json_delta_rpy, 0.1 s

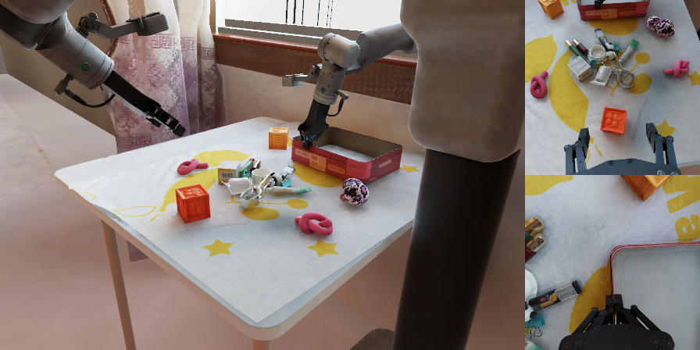R 416 -81 58, 31 0 -95, 1 -100 0, 2. L 382 326 198, 0 -71 -71, -100 -1 1, 72. Camera -225 623 384, 70 -60 -40, -65 -76 0

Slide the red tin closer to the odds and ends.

{"right": {"rotation": {"roll": 0.0, "pitch": 0.2, "yaw": -0.1}, "grip": 0.28}}
